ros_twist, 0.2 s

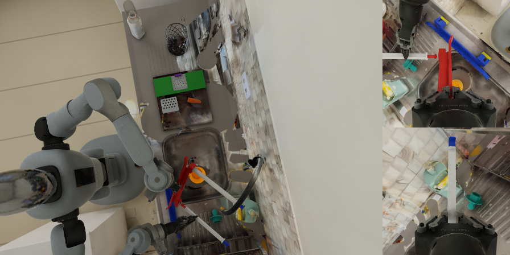R 509 -300 183, 83 1 -55, -42 -65 -64, 18. L 455 -126 246, 16 -27 -95, -63 71 -31, 7. Camera 537 16 1456, 3 9 -100, 98 -19 1

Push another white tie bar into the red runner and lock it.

right_twist: {linear: {x: -0.019, y: 0.018, z: -0.006}, angular: {x: 0.00, y: 0.00, z: 0.00}}
right_gripper: {position: 0.000}
left_twist: {linear: {x: 0.000, y: 0.000, z: 0.000}, angular: {x: 0.00, y: 0.00, z: 0.00}}
left_gripper: {position: 0.000}
